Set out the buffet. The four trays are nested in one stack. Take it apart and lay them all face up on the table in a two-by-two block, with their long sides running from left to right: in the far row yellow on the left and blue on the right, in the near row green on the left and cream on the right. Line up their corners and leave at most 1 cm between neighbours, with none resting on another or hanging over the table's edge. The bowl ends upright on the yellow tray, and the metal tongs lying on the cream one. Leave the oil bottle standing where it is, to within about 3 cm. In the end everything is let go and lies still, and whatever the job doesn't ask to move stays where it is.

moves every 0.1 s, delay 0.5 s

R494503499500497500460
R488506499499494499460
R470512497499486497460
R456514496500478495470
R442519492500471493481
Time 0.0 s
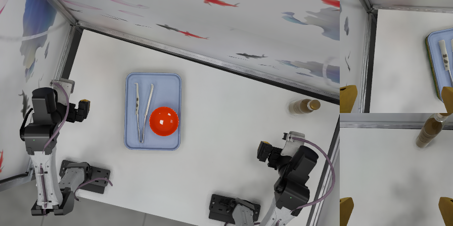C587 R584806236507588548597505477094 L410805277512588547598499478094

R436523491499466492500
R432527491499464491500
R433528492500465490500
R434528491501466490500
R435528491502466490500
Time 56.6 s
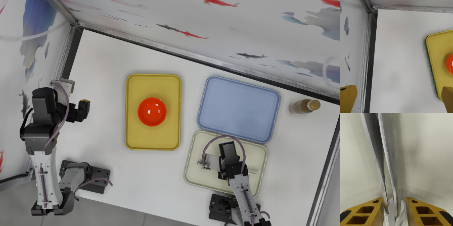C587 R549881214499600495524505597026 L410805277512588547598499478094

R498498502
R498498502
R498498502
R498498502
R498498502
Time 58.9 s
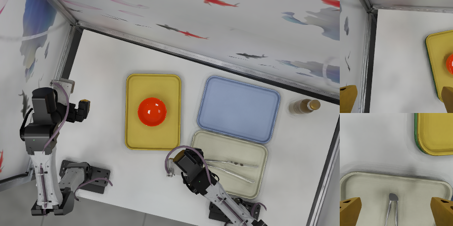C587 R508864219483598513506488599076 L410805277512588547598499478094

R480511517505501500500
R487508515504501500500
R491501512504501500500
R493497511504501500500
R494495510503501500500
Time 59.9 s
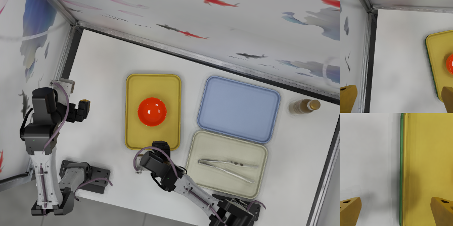C587 R479871226473593523500476597076 L410805277512588547598499478094

R494495510503501500500
R494495509503501500500
R494495509503501500500
R494495509503501500500
R494495509503501500500
R494495509503501500500
R496496508
R498498505
R500499503
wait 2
R499506503500500500460
R496512505500500500460
R495518507500500499470
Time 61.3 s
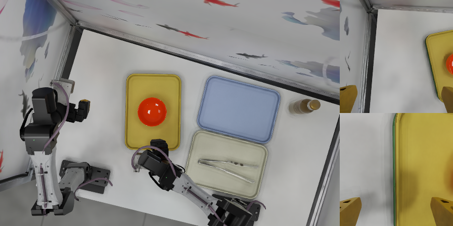C587 R477870228472593526501473596076 L410805277512588547598499478094

R496522507500500499488
R497517507500500499494
R499512506
R500506504
R499502504
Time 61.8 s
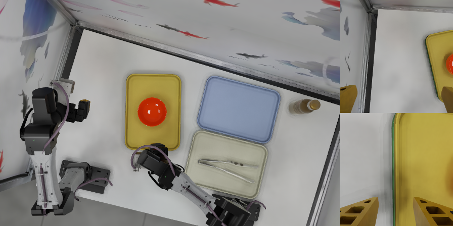C587 R476872229473593526501473596034 L410805277512588547598499478094

R500500504
R500499504
R500500503
R499500503
R500500503
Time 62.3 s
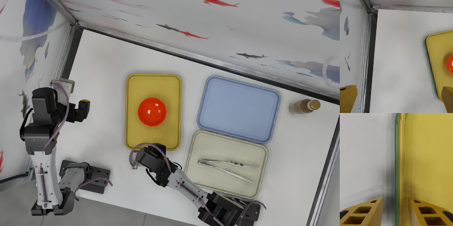C587 R475878230474593525501474597026 L410805277512588547598499478094

R500500503
R500500503
R500500504
R500500504
R500500503
R500500503
R500500503
R500500504
R500500503
R500500502
R500500503
R500500503
R500500502
R500500502
R500500503
R500500503
R500500503
R500500503
R500500503501500500475
R500500502501500500475
R501500501500500500493
R501501499499499500494
R501501499499499500494
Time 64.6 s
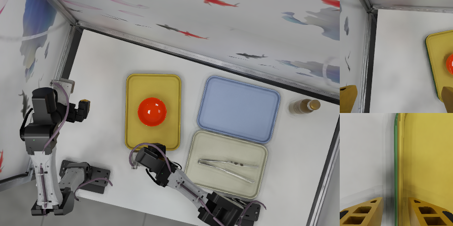C587 R474878230474593525501474597026 L410805277512588547598499478094

R501501499499499500494
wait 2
R499494501500499502494
R498487502502499503494
R498483502502499504494
R497478502503500505494
R497465502504500507494
R496452503506499509494
R495442504506500509494
R495438506507501508494
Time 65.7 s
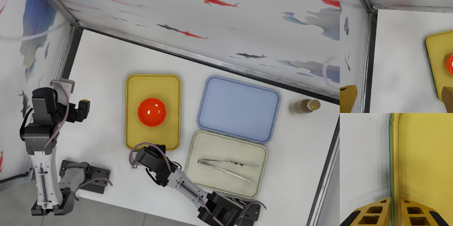C587 R474878231474593527501473596008 L410805277512588547598499478094

R498445512506507506494
R501452516506513505494
R508462521505523504493
R515469527505532503494
R521473534506541503494
R525477539507547502494
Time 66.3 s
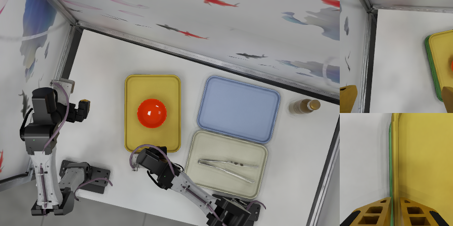C587 R475868229471592525501474596008 L410805277512588547598499478094

R530483543506551501494
R535488545506553500494
R541489549506554500494
R545488551508554500494
R552487555508553500493
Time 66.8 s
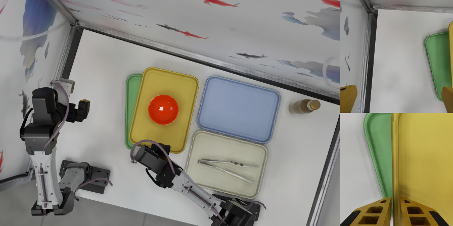C587 R479860234480593530527475593008 L410805277512588547598499478094

R557487557508552499493
R561489558507551498493
R562492558507549497493
R558499553507544497493
R554504547507539496493
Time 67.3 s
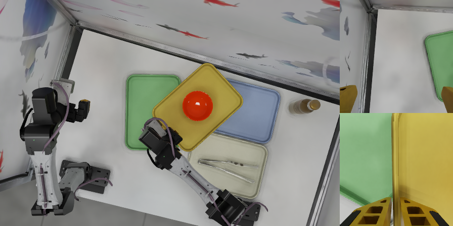C587 R494859249504594533576476561008 L410805277512588547598499478094

R543512535506531496493
R534518527505525495493
R523519516505516495493
R516518510505510495493
R511511505505506495493
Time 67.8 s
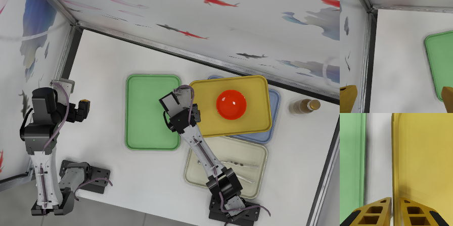C587 R516860271522595524597476506008 L410805277512588547598499478094

R512510498502504493493
R514508496500504492493
R513506496500503493493
R513503497501503493493
R513501497501503493493
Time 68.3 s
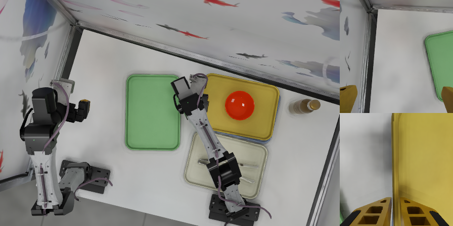C587 R524869280526594520596477482008 L410805277512588547598499478094

R513501497501503493493
R513501497501502493493
R513501497501502493493
R513501497501502493493
R513500497501502493493
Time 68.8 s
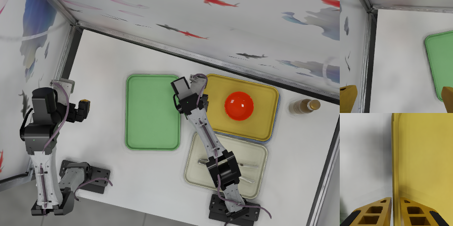C587 R524871280526594520595477480008 L410805277512588547598499478094

R513500497501502493493
R511499498501502494493
R510498499502502494493
R510498499502502494493
R510498499502502494493
R510498499501502495493
R509498499501502495493
R509498499501502495493
R509498499501502495493
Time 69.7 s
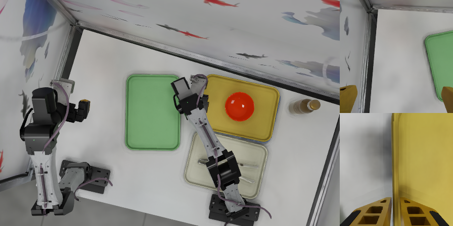C587 R524872279528594519595476480008 L410805277512588547598499478094

R509498499501502495493
R509498499501502495493
R509498499501502495493
R508498500501501496493
R506499499501501497493
R504500499
R503500498
R502499498
R502499498
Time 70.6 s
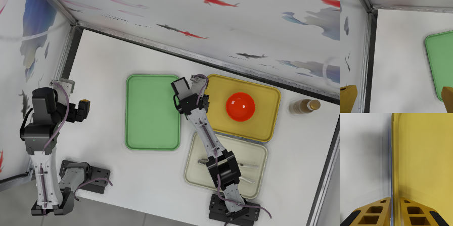C587 R525871280530593520594474479008 L410805277512588547598499478094

R502502498
R502505499
R501510499500501499493
R500513501
R500515500
R500516499
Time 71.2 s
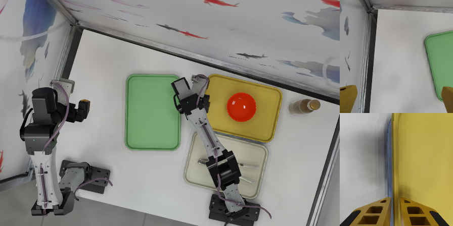C587 R526872280532593520594473478008 L410805277512588547598499478094

R500513499
R500509500
R500506500
R500505500
R500504499
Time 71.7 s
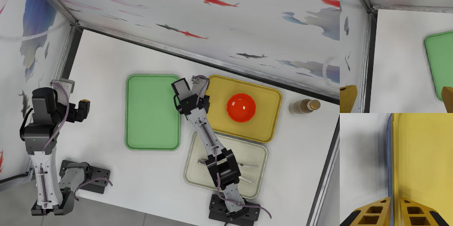C587 R527875279532592520593472477008 L410805277512588547598499478094

R500504499
R500504500
R499503500
R499503500
R500503500
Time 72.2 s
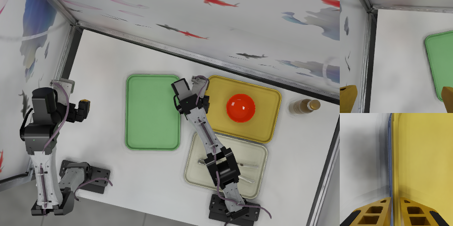C587 R527877279533592520593472477008 L410805277512588547598499478094

R499503500
R499503500
R500503500
R499503500
R500503500
R499503500
R499503500
R500503500
R499503500
R499503500
R499503500
R499503500
R499503500
R499503500
R499502500
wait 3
R499500500500500500524 L504507499498499499460
R499500500500500500524 L507513498496499499460
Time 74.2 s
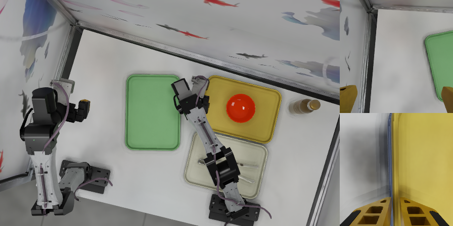C587 R527878279533592520593472477008 L410805277512588547598499478094

R499501499500500501518 L517533495491497497460
R496502498 L525548493487495496470
R494495499500500504500 L532563489481492494482
R493487501502500505500 L534569487479490494500
R493480501503500505500 L536574487478489493500
R493474501504500506500 L538578487477489492500
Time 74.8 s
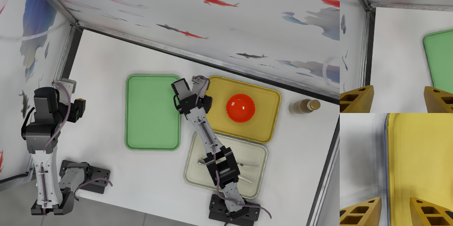C587 R528877280536591521592469476030 L412808277513589545597497477050

R495457499506500507500 L538577486477490491500
R497440498509500509500 L539575484477491490500
R510430487510499510500 L535567485480492491500
R524429476510498511500 L532560484483494492500
R538437465507498510500 L525548486487495494500
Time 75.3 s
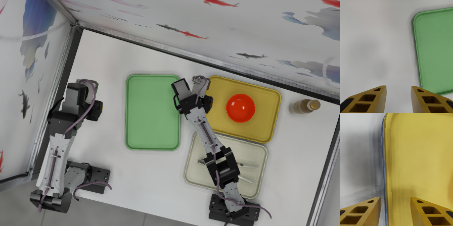C587 R529877280537590521592468476031 L426834274518596524598486484026

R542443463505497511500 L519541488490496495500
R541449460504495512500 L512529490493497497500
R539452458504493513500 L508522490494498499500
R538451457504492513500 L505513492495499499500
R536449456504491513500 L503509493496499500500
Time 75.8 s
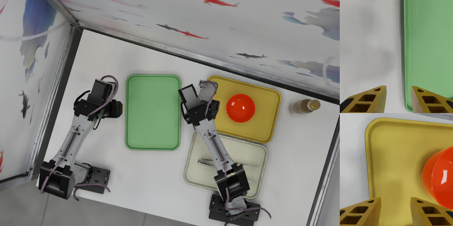C587 R535858275534589529593474473031 L440862271526596504596474495026

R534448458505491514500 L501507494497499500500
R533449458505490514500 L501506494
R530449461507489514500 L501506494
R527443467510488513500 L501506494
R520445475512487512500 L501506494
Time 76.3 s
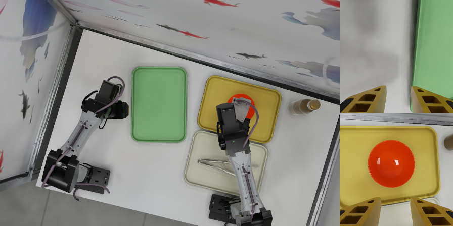C587 R558836259528589536594483469031 L444871269529596499596471499026

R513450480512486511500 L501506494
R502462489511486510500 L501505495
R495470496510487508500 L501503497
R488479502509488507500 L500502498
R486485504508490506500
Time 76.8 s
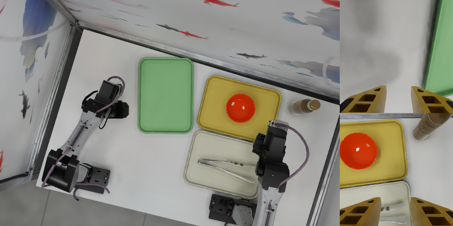C587 R581819240521591537594493466031 L444871269529596499596471499026

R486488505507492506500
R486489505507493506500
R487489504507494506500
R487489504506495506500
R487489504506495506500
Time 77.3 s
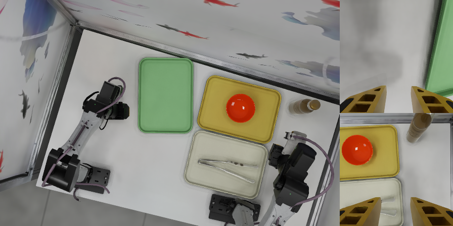C587 R587809234514590542596498471031 L445873268529596497596471500026

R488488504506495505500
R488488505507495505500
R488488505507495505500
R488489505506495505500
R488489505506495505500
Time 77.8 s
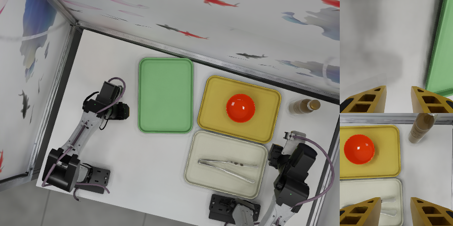C587 R587809234513590542596499473031 L445873268529596497596471500026

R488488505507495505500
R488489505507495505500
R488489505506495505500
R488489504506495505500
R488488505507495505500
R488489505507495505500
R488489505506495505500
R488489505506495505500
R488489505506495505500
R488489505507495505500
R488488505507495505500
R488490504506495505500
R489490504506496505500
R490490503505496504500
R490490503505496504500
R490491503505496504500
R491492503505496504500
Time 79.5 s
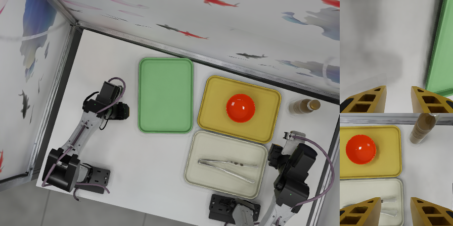C587 R587809235512589543596500474031 L445873268529596497596471500026

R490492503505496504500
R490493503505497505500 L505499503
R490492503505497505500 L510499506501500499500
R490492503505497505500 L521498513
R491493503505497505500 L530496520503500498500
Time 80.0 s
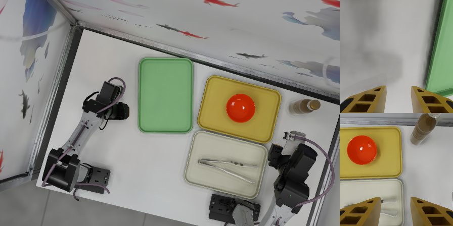C587 R586808235512589544597500474031 L445873268529596497596471500026

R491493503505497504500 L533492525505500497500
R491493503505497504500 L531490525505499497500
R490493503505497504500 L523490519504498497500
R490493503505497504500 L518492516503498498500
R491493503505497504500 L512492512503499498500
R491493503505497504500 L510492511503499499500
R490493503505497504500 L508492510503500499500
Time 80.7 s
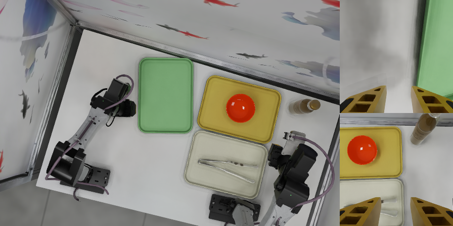C587 R586808235511589544597500474031 L452875271530595497595470499026

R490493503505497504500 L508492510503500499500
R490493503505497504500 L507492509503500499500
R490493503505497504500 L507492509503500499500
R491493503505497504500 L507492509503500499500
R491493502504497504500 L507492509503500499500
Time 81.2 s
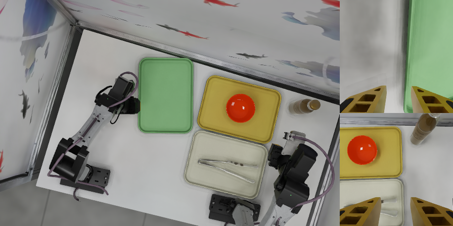C587 R586808235511589544597500474031 L455874273531595498595469500026

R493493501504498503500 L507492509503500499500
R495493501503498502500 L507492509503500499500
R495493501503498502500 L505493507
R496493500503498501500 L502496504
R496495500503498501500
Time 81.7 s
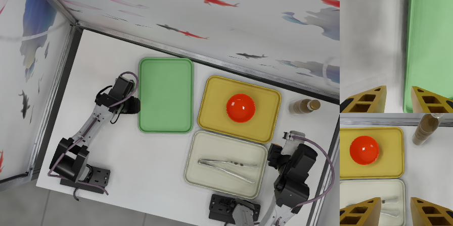C587 R585808235510589545597502475031 L456874274531595498595469500026

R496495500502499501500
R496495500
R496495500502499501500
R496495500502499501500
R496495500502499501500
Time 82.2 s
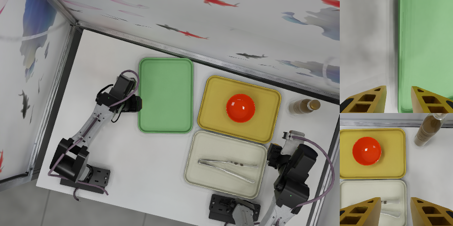C587 R585808236508588546597503476031 L457872276532595500595468499026

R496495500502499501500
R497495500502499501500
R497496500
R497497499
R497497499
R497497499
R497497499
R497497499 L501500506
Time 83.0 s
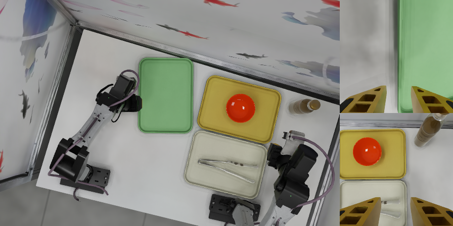C587 R585807236508588546597503476031 L457872276532595501595468499026

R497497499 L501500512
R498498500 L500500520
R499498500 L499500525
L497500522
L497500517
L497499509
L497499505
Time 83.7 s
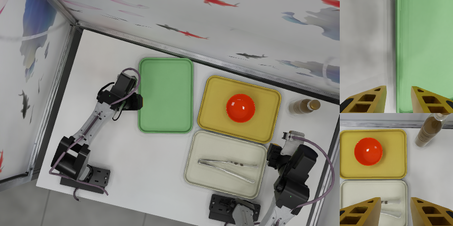C587 R584807236508588547597504476031 L458872278531595500595469500026

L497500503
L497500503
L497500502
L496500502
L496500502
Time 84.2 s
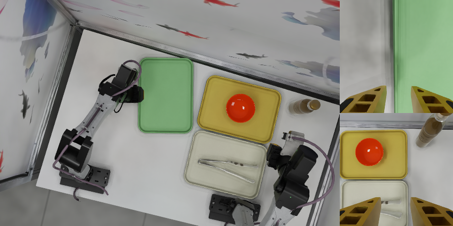C587 R584807236507588547597505477031 L459872285531595501595469500026

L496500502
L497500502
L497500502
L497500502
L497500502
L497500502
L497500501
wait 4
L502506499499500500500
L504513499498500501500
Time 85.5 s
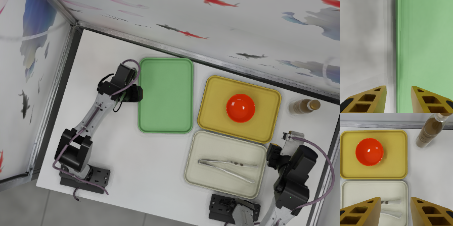C587 R584806236507588547597505477031 L458872286531595501595469499026

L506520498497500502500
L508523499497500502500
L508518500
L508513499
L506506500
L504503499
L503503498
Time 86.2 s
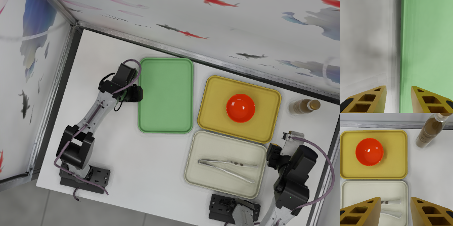C587 R584806236507588547597505477031 L458877285530595498595470500026

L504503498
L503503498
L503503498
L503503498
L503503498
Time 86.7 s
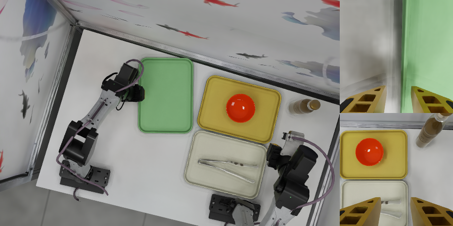C587 R584806236507588547597505477031 L459880286529596497596471499026

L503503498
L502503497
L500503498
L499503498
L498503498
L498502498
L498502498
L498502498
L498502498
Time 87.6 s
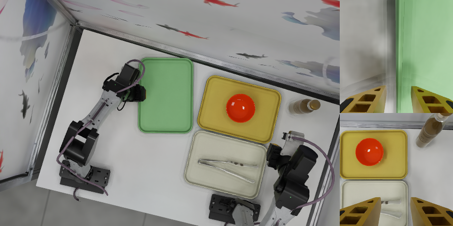C587 R584806236507588547597505477031 L460880286530595498595470500026

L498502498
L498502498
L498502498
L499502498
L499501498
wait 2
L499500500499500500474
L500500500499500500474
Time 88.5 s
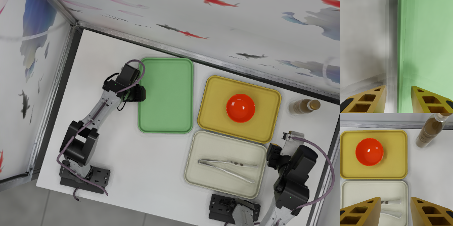C587 R584806236507588547597505477031 L460881285529596498596471500026

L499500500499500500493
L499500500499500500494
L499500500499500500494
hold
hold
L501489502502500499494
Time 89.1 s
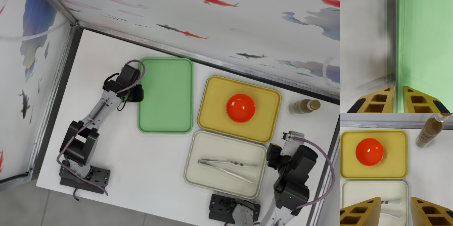C587 R584806236507588547597505477031 L460881285529596498596471500007

L502477504505500497494
L503464506507500495494
L504450507509500494494
L506436508509501493494
L509428510509503492494
L514436508509512492494
L518447504508522492494
L520463494506534493494
L525473487504543493494
L527484484503549493494
L527491483502552493494
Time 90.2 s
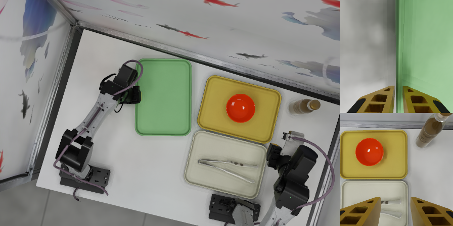C587 R584806236507588547597505477031 L459869283528596497596472500007

L526491482502553493494
L527488483503553492494
L527487484503553491494
L525487485503553491494
L523490485503552492494
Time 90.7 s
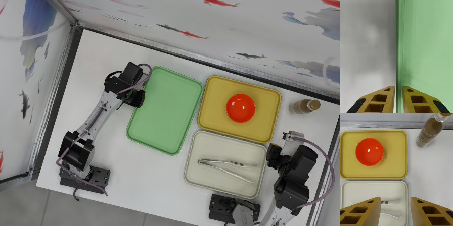C587 R584806236507588547597505477031 L463861278523596484588473461007

L522493485502551493494
L520499486502548494494
L518504487502545494494
L514515490502538495494
L512522492501532495494
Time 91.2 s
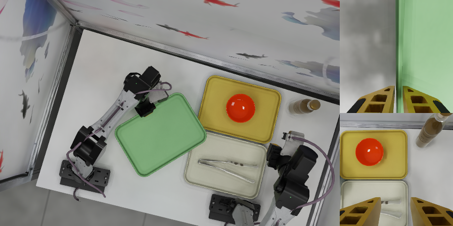C587 R584806236507588547597505477031 L470861268508595469546469417007

L508526495500521496494
L501528494498513498494
L499521495498507499494
L500513496498504499494
L501505496498503498494
